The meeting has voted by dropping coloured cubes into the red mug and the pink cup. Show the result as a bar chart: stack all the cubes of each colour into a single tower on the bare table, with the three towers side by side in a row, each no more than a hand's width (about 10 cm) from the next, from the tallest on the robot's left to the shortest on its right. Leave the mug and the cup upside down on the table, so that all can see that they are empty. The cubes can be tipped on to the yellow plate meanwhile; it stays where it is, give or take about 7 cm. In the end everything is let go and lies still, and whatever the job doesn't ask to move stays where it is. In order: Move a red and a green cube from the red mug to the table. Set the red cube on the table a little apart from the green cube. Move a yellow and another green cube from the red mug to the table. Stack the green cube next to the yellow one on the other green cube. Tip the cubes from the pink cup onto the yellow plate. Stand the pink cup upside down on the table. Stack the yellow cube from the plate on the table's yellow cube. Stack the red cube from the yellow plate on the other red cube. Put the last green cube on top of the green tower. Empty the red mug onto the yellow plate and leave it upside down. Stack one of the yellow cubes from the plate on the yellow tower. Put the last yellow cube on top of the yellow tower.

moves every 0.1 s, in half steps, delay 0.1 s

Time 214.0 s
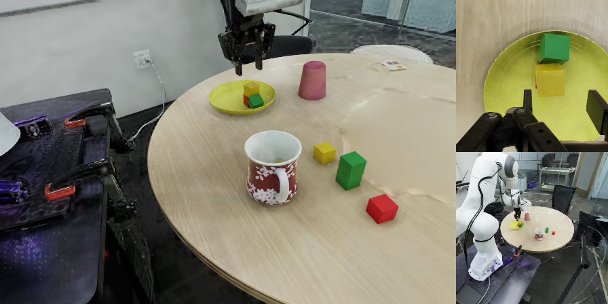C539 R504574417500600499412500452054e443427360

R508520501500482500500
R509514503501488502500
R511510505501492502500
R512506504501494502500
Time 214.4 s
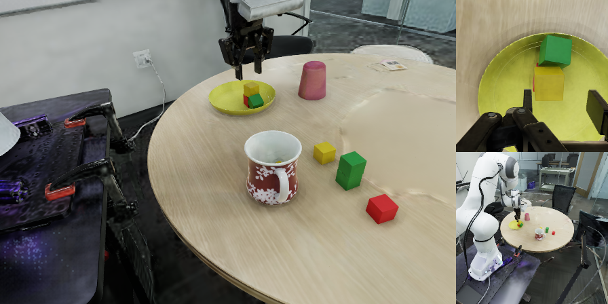C539 R504576416500600499416500446054e444429360

R512506504
R511506505
R508508504
R504506502
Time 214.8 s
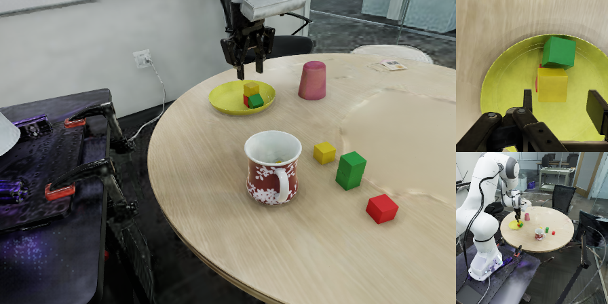C539 R505576416500600500417500445054e444429360

R501504502
hold
hold
R496496498
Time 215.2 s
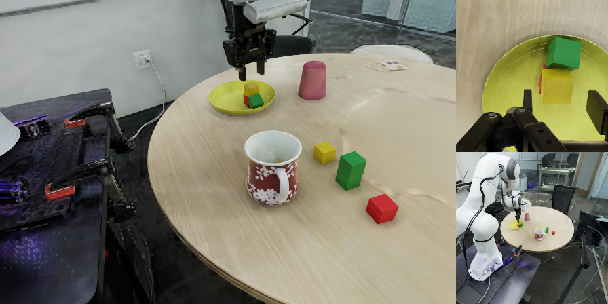C539 R506577417500600500417500444054e445430360

R496496498
R496496498
R496496498
R496496498
R496496498
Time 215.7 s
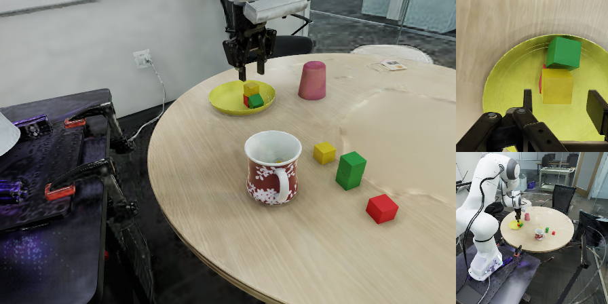C539 R506577417500600500417500444054e445430360

R498496497
R499496498
R499496498
R499496498
R503508500
R504522502499502498500
R507538503
R508554504
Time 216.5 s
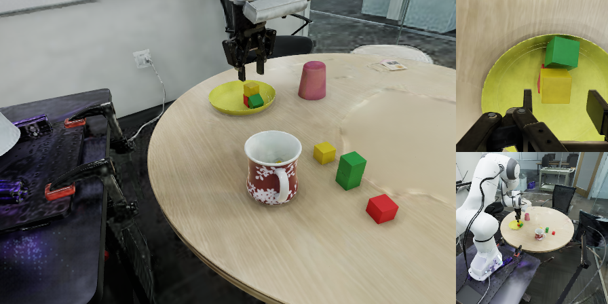C539 R506577417499600500417499444054e445430360

R508558504
R506558505
R509544506
R512532506503502493500
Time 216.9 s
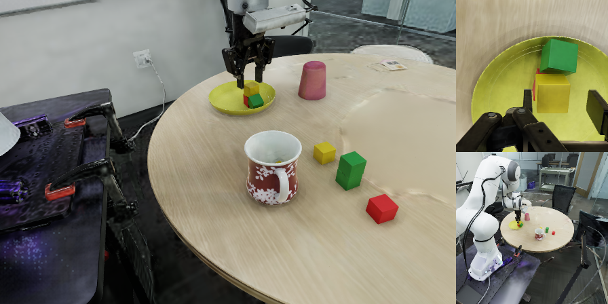C539 R504582416497600498417497444054e447433361

R515522507503502493500
R515516507503502493500
R515516507503502493460
R513516508503502493460
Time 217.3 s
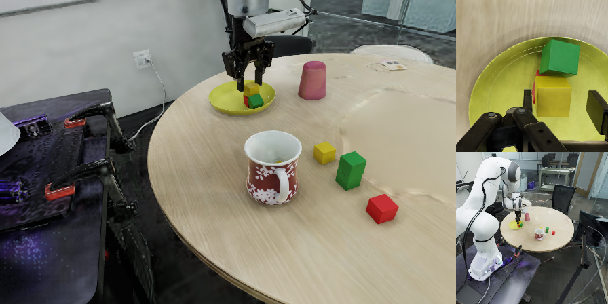C539 R504584416497600499417497445052e448434362

R511516505501502494460
R508514504499500496460
R505508504500500497467
R501506502502500499470
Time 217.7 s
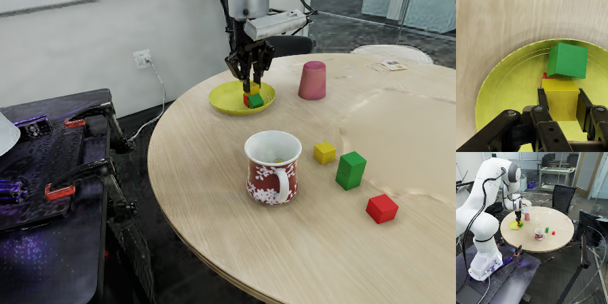C539 R506585417499600500417499445030e448435362

R500508500500500500470
R500508500500500500470
R500506500
R500506500
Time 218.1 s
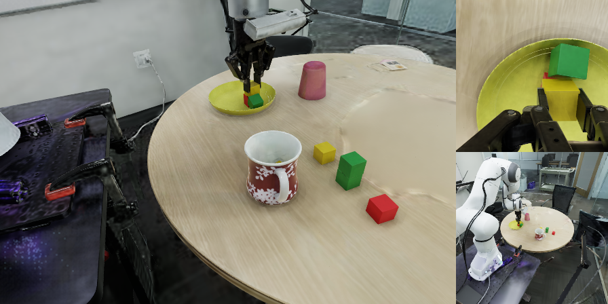C539 R506585417500600500417500445030e448435362

R500506500
R500506500
R495478496
R491450494
R497420482500504500490
R501392470500508500490
R509406443500512503490
R511430417499512506490
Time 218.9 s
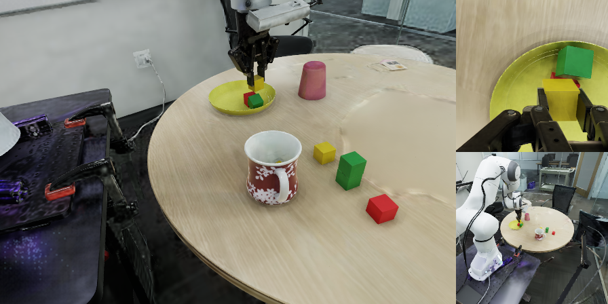C539 R509579417503600501416503446030e447432361

R512458402497512507490
R512478399499508508490
R515486402499506508490
R520488406499504508490
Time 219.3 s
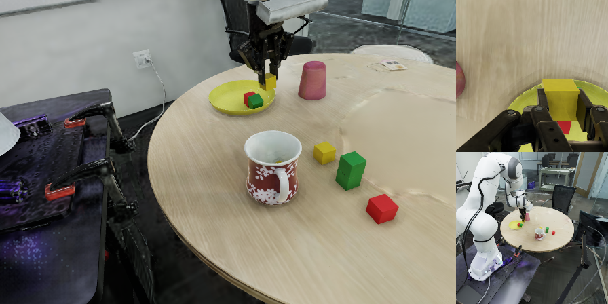C539 R516575404503600500412503453030e446429355

R523488411500504507490
R525492414500504507490
R529494416501504509490
R519492443503502508490
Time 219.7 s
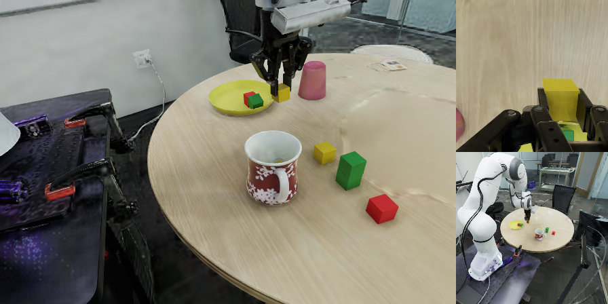C539 R521576390503600499410502456030e448429349

R524494444503502508490
R528496442502502506490
R535498432502502506490
R524496447503502508490
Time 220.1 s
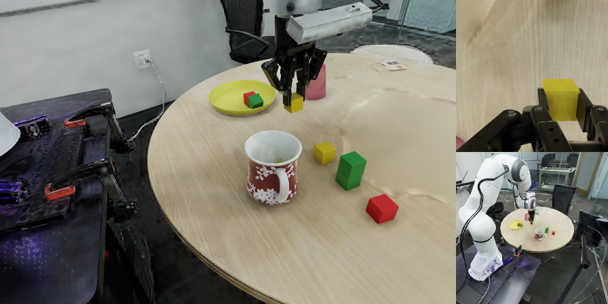C539 R528578379503600499409503459030e450431345

R526500443503502508490
R528500442503502508490
R529500441501502509490
R524498447501502509490
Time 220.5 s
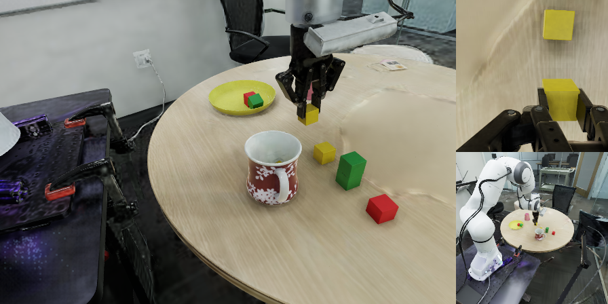C539 R533579371504600499408503461030e452434341

R517500454503504508490
R509500464503504508490
R504500471503504508490
R501498477503502508490
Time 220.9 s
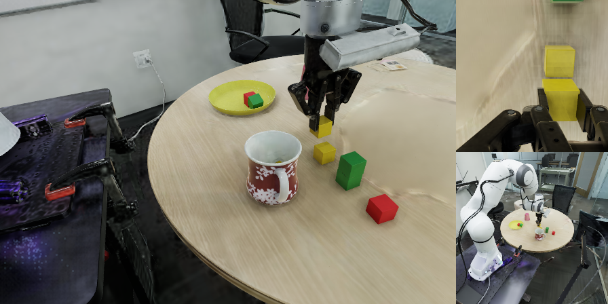C539 R537582363503600498407502465030e454436339

R499494481503502508490
R499492484505502507490
R499492484505500507490
R499490484505500507490
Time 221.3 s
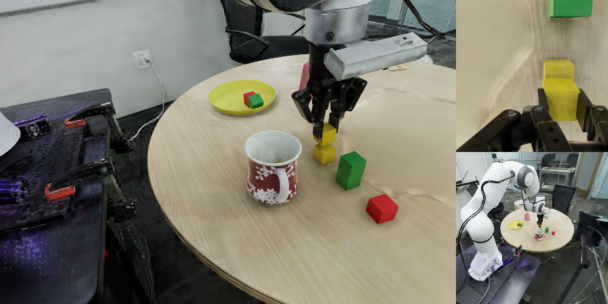C539 R538584360503600498406502467030e455438338

R499492484505500507490
R498490490505500507490
R497486495505500507490
R496484501505498507490
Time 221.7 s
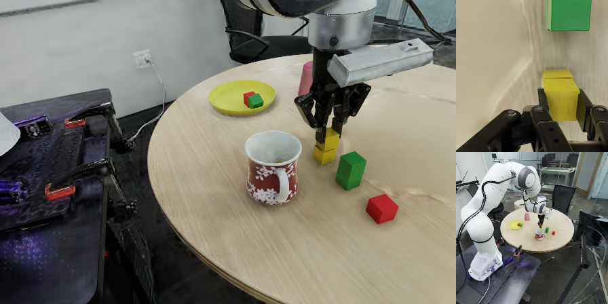C539 R539585357503600498405502468030e455439337

R494482502505498507490
R492482503505498507490
R491482501503498508490
R491484501502498506490
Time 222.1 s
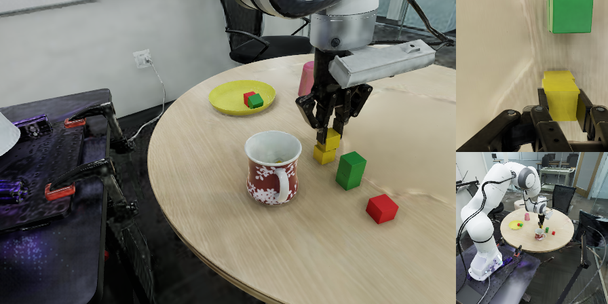C539 R539585357502600499405501469030e455439336

R492484503
R492486503
R494488502
R494492499
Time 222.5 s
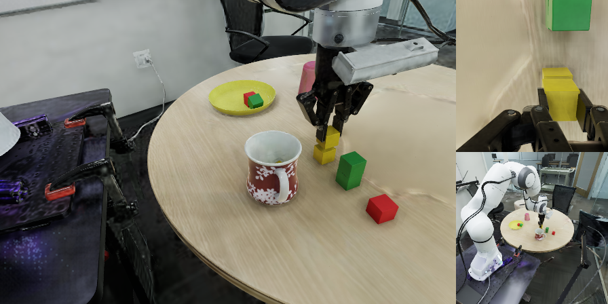C539 R539583357500600500405500468030e455438336

R493498497
R493500497
R494502499
R496502501
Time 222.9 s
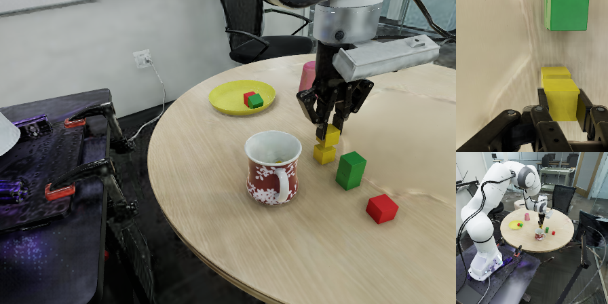C539 R538583357500600499405499468030e455438336

hold
hold
hold
hold
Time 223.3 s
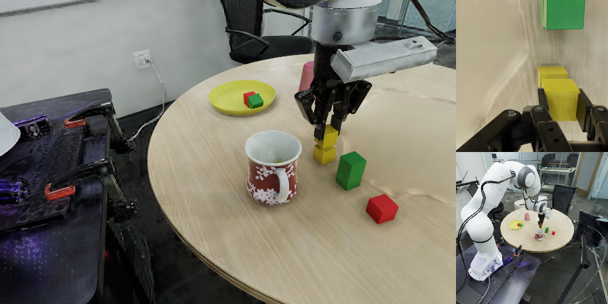C539 R537583357499600499405499468030e455438336

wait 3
R506514501
R511526502
R511526502
R511524502
R513522501
R514518500
R516516501500500497528
